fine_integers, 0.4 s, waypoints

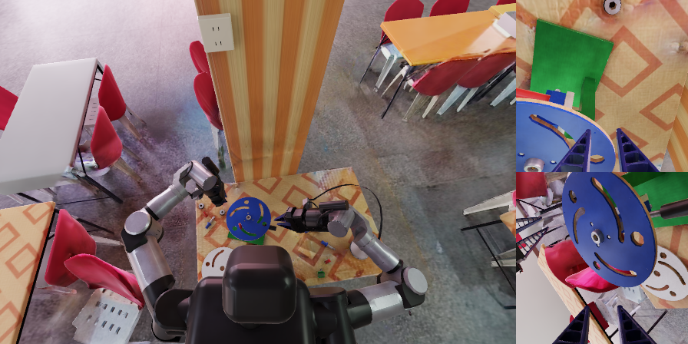R 326 -97 346, 23 72 -65, -47 -50 -72, 24. L 460 145 270, 4 -16 -99, 99 11 2, 23. Camera 37 -32 1314, 48 2 -88, 0 -100 -2
32560,-9672,34562,-21753,6839,-22,2423,46039,14537,27023,20001,22409,-1465,2341

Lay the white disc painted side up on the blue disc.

32563,-9674,34570,-21752,6846,-17,2387,38789,28004,24025,23692,19662,-77,2326
